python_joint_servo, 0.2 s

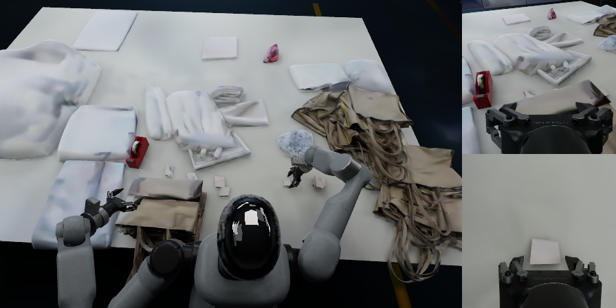R joints 31 61 -126 63 60 7 -43, 540 -298 12, 0 24 -97, 100 2 1, 73. L joints 142 -54 -114 -121 -52 34 53, 295 467 320, 76 -30 -58, -37 -93 0, 102. Camera -155 41 1343, 55 1 -84, 3 -100 2
right.servo_j([0.542, 1.068, -2.202, 1.093, 1.047, 0.114, -0.750])
right.gripper.move(0.073)
left.servo_j([2.486, -0.938, -1.983, -2.114, -0.910, 0.595, 0.919])
left.gripper.move(0.102)

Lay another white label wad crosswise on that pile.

right.servo_j([0.544, 1.071, -2.204, 1.097, 1.046, 0.105, -0.747])
right.gripper.move(0.043)
